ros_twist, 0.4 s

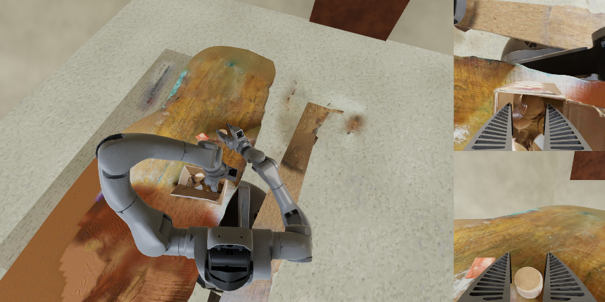R 666 51 67, 78 51 -36, 56 -83 1, 60. L 313 61 127, 12 -4 -99, -98 18 -13, 56. Camera -190 8 1259, 51 1 -86, 3 -100 1

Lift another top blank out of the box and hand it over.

right_twist: {linear: {x: 0.000, y: 0.000, z: 0.000}, angular: {x: 0.00, y: 0.00, z: 0.00}}
right_gripper: {position: 0.061}
left_twist: {linear: {x: 0.000, y: 0.000, z: 0.000}, angular: {x: 0.00, y: 0.00, z: 0.00}}
left_gripper: {position: 0.056}
